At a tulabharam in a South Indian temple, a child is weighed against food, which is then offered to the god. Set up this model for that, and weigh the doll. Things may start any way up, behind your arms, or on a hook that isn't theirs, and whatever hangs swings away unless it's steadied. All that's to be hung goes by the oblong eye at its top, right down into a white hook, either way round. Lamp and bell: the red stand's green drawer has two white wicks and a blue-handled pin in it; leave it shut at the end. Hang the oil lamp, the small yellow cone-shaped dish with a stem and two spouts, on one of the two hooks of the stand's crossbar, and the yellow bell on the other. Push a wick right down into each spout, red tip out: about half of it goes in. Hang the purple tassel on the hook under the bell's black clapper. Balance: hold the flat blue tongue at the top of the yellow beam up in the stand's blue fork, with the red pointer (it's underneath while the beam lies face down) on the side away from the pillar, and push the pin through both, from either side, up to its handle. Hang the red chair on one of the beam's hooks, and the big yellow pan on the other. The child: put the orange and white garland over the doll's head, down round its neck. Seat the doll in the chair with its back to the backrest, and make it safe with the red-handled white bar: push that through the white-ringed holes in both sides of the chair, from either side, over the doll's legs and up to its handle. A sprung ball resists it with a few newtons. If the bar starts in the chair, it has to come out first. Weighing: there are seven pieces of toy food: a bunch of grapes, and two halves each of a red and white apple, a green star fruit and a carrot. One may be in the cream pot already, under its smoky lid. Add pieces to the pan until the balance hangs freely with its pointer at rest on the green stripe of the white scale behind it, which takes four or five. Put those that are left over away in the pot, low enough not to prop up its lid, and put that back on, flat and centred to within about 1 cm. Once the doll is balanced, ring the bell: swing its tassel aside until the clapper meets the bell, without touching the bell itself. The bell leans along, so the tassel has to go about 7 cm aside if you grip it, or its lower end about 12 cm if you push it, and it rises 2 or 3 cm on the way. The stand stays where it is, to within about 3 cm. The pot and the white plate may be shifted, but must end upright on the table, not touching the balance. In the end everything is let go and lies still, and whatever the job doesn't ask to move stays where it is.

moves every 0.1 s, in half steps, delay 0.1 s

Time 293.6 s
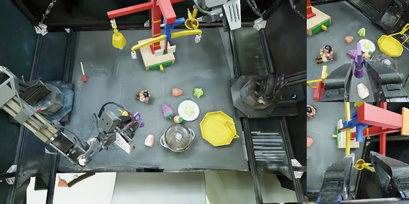C573 R534608350444579526470452583028 L492656286570539560571471436013

L534386581486492483490
L516418584486488490490
L501446584483484497490
L493466578484484501490
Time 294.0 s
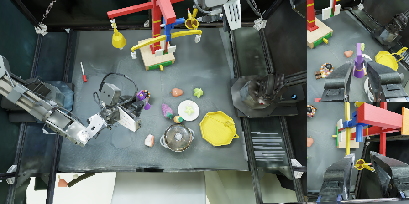C573 R534608350444579526470452583028 L495644301567541562574464444014

L485484573485482506490
L477500569482482510490
L474510564483482511490
L467524559483482514490
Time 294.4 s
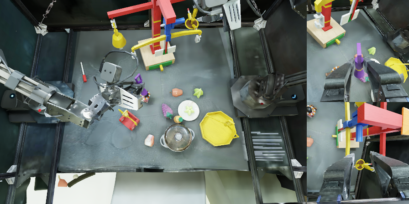C573 R534608350444579526470452583028 L492646314556551565583465457014

L463534552484482516490
L464532544484484516490
L461538541484482516490
L457540539482482517490
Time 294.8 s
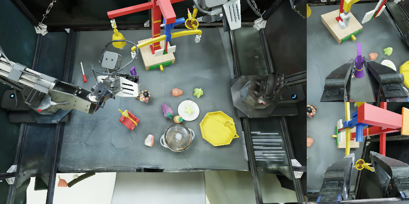C573 R534608350444579526470452583028 L485654322542563566591471470014

L459538535484482516490
L459540533486482515490
L458544534487480516490
L459544533487482516490
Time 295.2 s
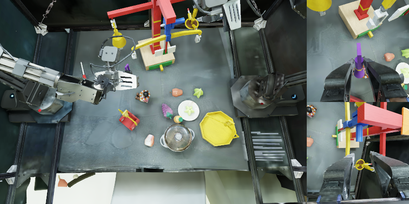C573 R534608350444579526470452583028 L477662329527573563596478484014

L459550535491480518490
L460554537494480519490
L460554537495480521490
L470554545500480517490
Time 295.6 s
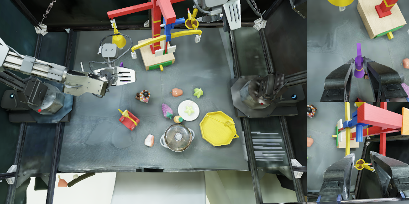C573 R534608350444579526470452583028 L470671335510578562599489497014

L477556552505480518490
L482556556508480516490
L498552562517488510490
L514546563522494507490
